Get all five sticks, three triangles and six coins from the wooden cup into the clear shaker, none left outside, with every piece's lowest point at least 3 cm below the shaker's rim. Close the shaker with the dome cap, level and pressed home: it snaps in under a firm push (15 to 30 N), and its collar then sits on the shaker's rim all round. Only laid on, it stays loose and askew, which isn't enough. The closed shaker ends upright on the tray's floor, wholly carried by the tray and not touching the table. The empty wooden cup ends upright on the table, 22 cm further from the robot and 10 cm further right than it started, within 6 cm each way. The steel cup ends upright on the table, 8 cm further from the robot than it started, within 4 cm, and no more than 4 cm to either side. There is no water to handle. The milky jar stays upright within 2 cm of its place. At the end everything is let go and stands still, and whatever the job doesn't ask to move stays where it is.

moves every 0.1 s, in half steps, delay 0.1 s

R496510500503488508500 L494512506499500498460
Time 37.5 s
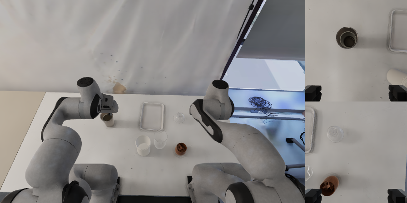C556 R576722373502600500600498502078e577635259 L428716373501600503600499499079e427636256

R492518503504478514500 L489522512499500498460
R484536505509464525500 L479542523500500496466
R480544506510452531500 L474552530501500494487
R477550508512448537500 L471558533500500493507
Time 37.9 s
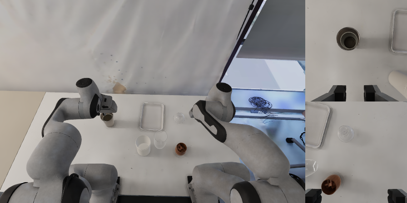C556 R574727373490599503597509523078e581635260 L426721376503600502600497499024e427634261

R481548507511450536500 L473556532498500494500
R480544506511450536500 L473554532498500494500
R479546504511448536500 L473552532
R479546501511450536500 L473554532500500493500
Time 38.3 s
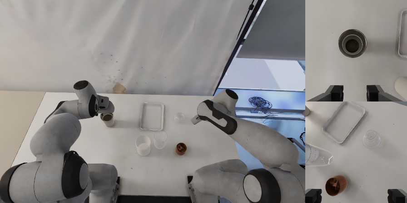C556 R570736374464593501576529558078e591633268 L420733382507600502600493499027e425630275

R482546497511450536500 L474554530500500493500
R481544493511448536500 L474554533500500493500
R484542489511448536500 L474554533500500496500
R485544488510450534500 L475554532498500494500
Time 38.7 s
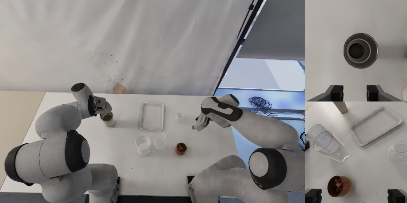C556 R565746372443581490539538584078e596632282 L414744388511599501599489500027e424629290

R485544484510450534500 L473554532498500494500
R485546481510448534500 L479544527
R487544480510448534500 L485532521500500496500
R487546480510450534500 L496514509
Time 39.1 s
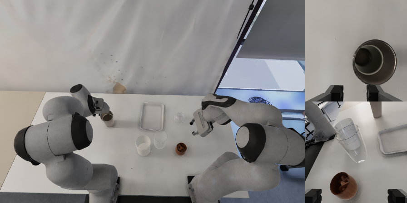C556 R561754367431567471495535594078e589631301 L409754393514599500599486500027e423630304

R486546478510450534500 L498504504
R488546477510448534500
R488544477510448534500
R489542479510450534500
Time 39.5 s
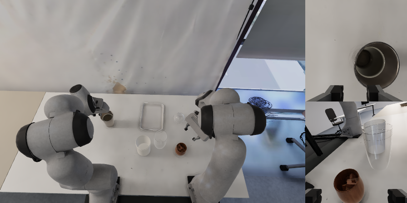C556 R558763362431554452458524587078e567636323 L408755394515599500599485500027e423630306

R488544477510450534500
R491536482507460526500
R494528487505470518500
R502510496504486510500
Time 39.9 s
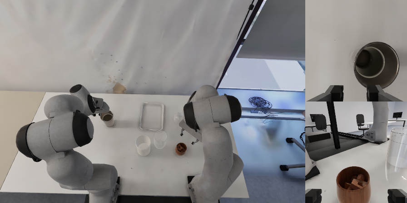C556 R555772356441543431425503566078e556647337 L409755394515599500599485500027e423630306

hold
hold
hold
hold
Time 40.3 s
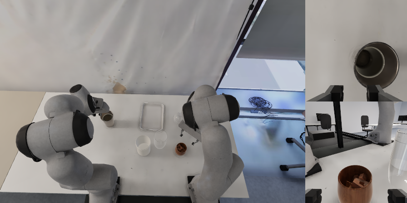C556 R555773356443542429423501563078e555648339 L409755394515599500599485500027e423630307

hold
R490506488495500503500 L502514511
R481514477493500507500 L504528521
R470526464488500510500 L505548530
R470532460486502511500 L507558529
R470532464488502510500 L508558516
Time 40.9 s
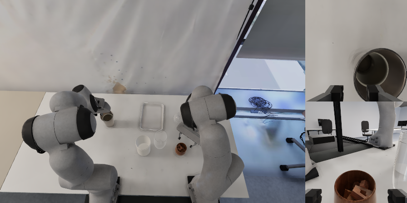C556 R551775351441534427422501563078e553651342 L409761398515599500599485500027e423632314

R476532470491502508500 L509556506
R481524481494500506500 L507544500
R487518487 L506534501
R495510496 L501514502
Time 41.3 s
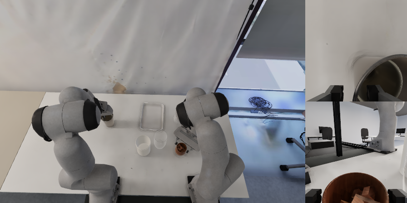C556 R546781345439526425422501563078e550656346 L411772399515599500599485500027e424636324

R500504500 L501504502
hold
hold
hold
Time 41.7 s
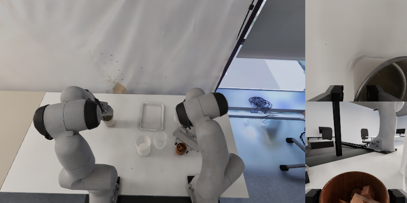C556 R546781345439526425422500563078e550657347 L411773399515599500599485500027e425637326

hold
hold
R499502498498500501494 L500500500501500502494
R499502498498500501494 L500500500501500502494
R500502500498500501487 L500500500500500500487
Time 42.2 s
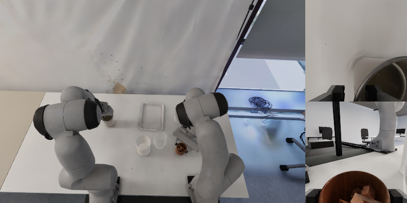C556 R546781344439526425422500563073e550657347 L411773399515599501599485500020e425637326

R499500503500500500487 L500500500500500500491
R499500503500500500494 L498498501500500500490
R501500502500500500494 L498500501500500500495
R500500500500500500494 L500500500500500500495
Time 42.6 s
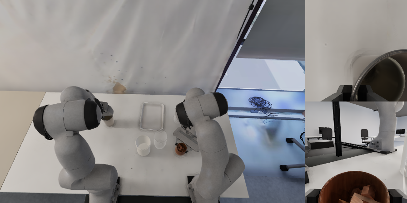C556 R546781345439525425422500563072e550657347 L411773399515599501599485500006e425637325

R500500500500500500504 L500500500500500500495
R494478506504504495500 L500486507500500500504
R490456511508508490500 L500472514
R481414522516514480500 L499464543
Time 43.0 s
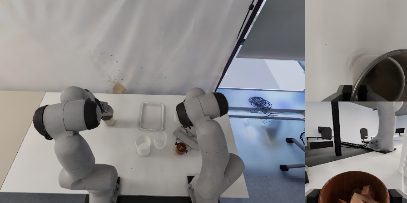C556 R546780346438528426424501564072e552654343 L411772400515599501599485500006e425637326

R474390526521516473500 L500468564
R467402533526520467500 L501488580
R463424535529524463500 L502500582
R465454534529524463500 L500518559
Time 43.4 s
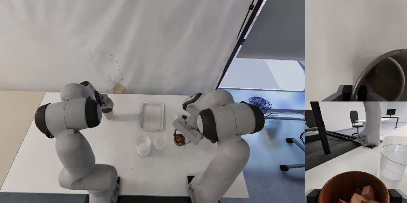C556 R541763353437547439432504573072e566635321 L411767411515599501599485500006e425638327

R462462534529524463500 L502528537
R463466535529524463500 L502528511
R463466535529524463500 L502520506
R471472525521518470500 L500504504
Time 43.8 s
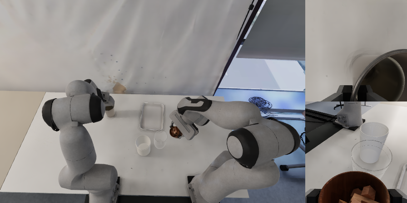C556 R534754362445575463448503585072e584629300 L411772419514599500599486500006e425643336

R481478519515514479500 L500500504
R495492508505506490500
R500496500
R501500494
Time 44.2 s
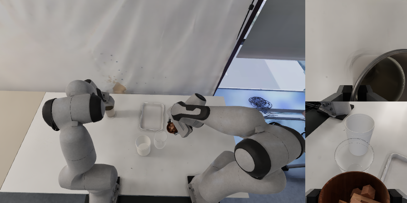C556 R530750367455587478457501590072e587629294 L411773419514599500599486500006e425643336

R502498496
hold
hold
hold
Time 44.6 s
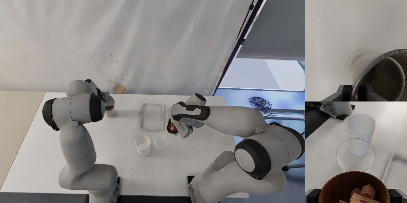C556 R530750367455586477457501590072e588629293 L411773419515599500599485500006e425643337

hold
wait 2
R493500497507502489500 L500500500500500500525
R487498494511502476500 L502500499500500500525
R478496488518504465500 L502500499500500500519
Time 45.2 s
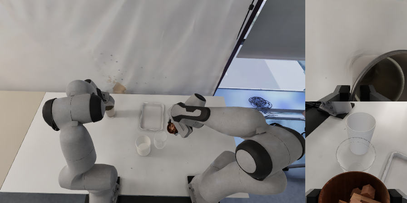C556 R530750367459589480457501590072e588629292 L411773419515599501599485500021e425643337

R477498486519504462500 L501502497
R484500489519506459500
R485500491518506458500
R487500494518504458500 L497486499
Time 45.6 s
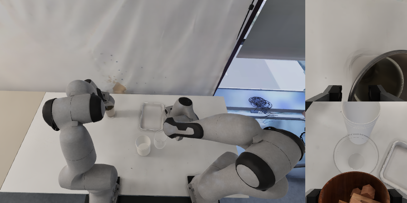C556 R526749364484598492460501592072e584629287 L411773419515599501599485500031e425643336

R485500495516504459500 L494470499
R486502497516504459500 L491440496
R486502500516504459500 L488426496
R487504499516504459500 L482418490
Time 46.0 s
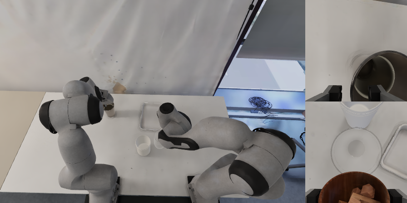C556 R524749362514599505463501593072e577629286 L410765419515599501599485500031e424640331

R486504497516504459500 L478420483
R486504497516504459500 L470422472
R486504497514504458500 L468422464
R485504498514504458500 L470440467
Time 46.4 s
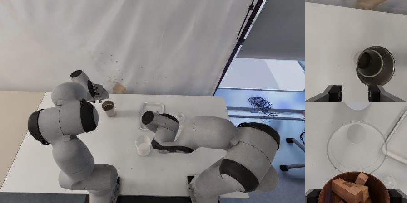C556 R522749361542589515466500594072e569629291 L405748416515599501599485500031e423634320

R483504499514504458500 L477456475
R483504496514504458500 L491482489
R483504496512504459500 L498496497
R485504498512504459500
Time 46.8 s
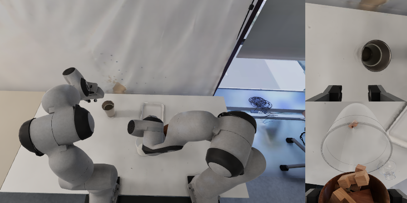C556 R521749361565573521469500595072e561631300 L401740412515599501599485500031e422632312

R483506496512504459500
R485506495512504459500
R485506495512504459500
R486504497509504466500
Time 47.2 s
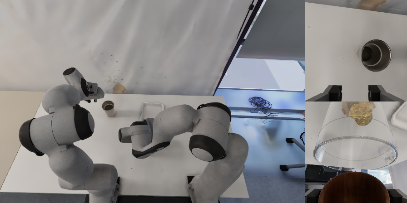C556 R519749360586545525472499596072e548638314 L401740412515599501599485500031e422632312

R488506496506504472500
R492504498503502486500
R496502498
R496502498
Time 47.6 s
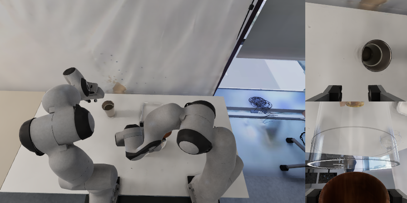C556 R517750360592529525474499597072e540644321 L401740412515599501599485500031e422632312

R498502497
R498504497
R498504497
R500504496
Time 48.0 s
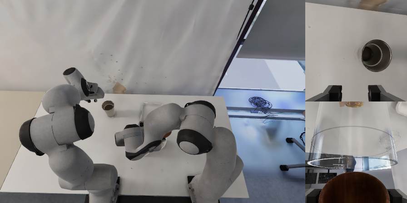C556 R517749360592530526474499596072e540644321 L401740412515599501599485500031e422632312

R501504497
hold
hold
hold
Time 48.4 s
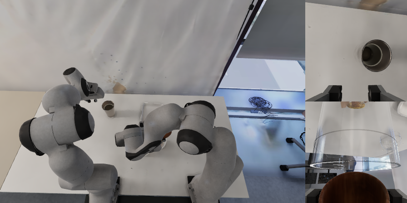C556 R517750360592530525474500596072e541643320 L401740412515599501599485500031e422632312

hold
R507492507496500512500
R517484515492500524500
R544472536487500546500
R561470547484500557500
R579490568484502565500
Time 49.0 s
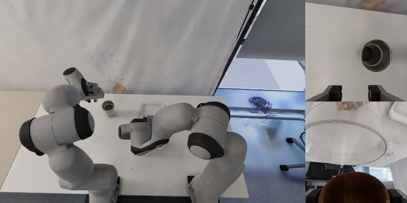C556 R521747365583552522474500597072e550637313 L401740412515599501599485500031e422632312

R589508584485502562500
R593528595485502562500
R592526596486504561500
R587522592486504561500
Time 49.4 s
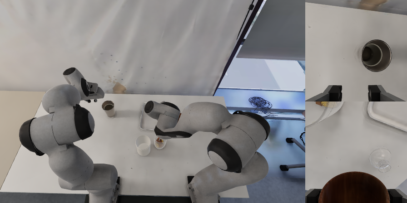C556 R539749383552585513477499597072e567630302 L401740412515599501599485500031e422632312

R583520590486502561500
R576524579485502562500
R563522566485502559500
R530512540491500539500
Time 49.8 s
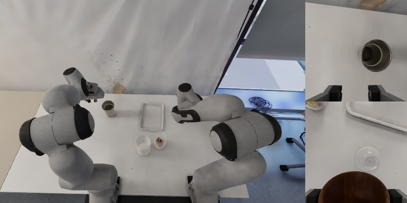C556 R556754400511599503481499598072e573630308 L401740412515599501599485500031e422632312

R526510533493500538500
R512508516496500527500
R539514532494502542500
R542516533490504551500
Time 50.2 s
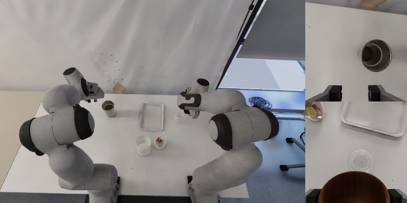C556 R562756406486599498482499598072e574633315 L401740412515599501599485500031e422632312

R544520536489502569500
R541520524490502566500
R525518513491502565500
R520518502493502564500
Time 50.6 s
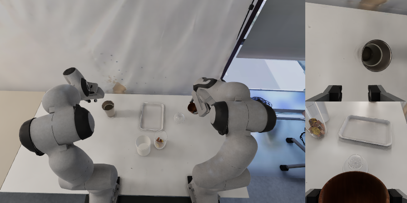C556 R570760411445583492486500599072e580638328 L401740412515599501599485500031e422632312

R524518501493504564500
R526522500491504565500
R523522502493502564500
R518542503494502554500
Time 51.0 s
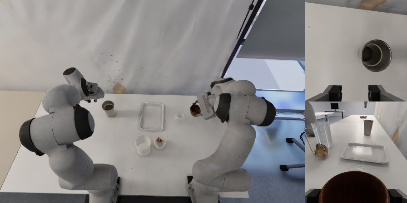C556 R574764411416554490489500599072e589646340 L401740412515599501599485500031e422632312

R517558501495502544500
R506562501498500523500
R502558506500500507500
R497536507
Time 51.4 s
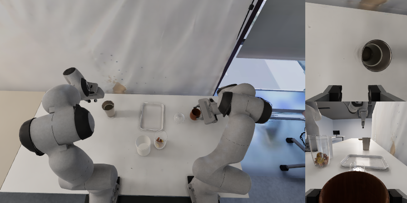C556 R578777410404525490490501600072e600663353 L401740412515599501599485500031e422632312

R497524502
R500512500
hold
hold
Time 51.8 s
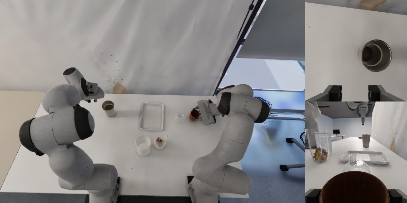C556 R577781411404526490490501600072e601667355 L401740412515599501599485500031e422632312

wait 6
R500500500500500500514
R500500500500500500506
R500500500500500500505
hold
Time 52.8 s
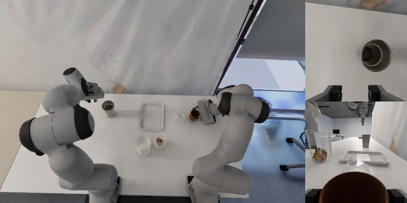C556 R577781411404526490490501600076e601666355 L401740412515599501599485500031e422632312

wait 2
R500478500
R500458500
R492438498501500487500
R483440496503500472500
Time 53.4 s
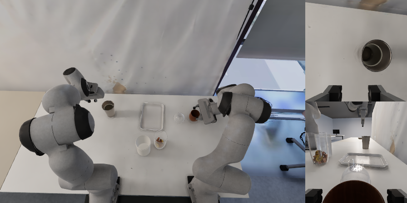C556 R577776411404527491490501600076e599662352 L401740412515599501599485500031e422632312

R468466494503500453500
R460488492504500443500
R461506491505500440500
R464502492506500442500
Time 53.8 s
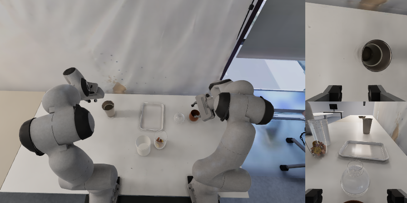C556 R572770411419558492490501600076e588648341 L401740412515599501599485500031e422632312

R468496494506500442500
R468496494506500442500
R465500494504500443500
R468500494504502443500
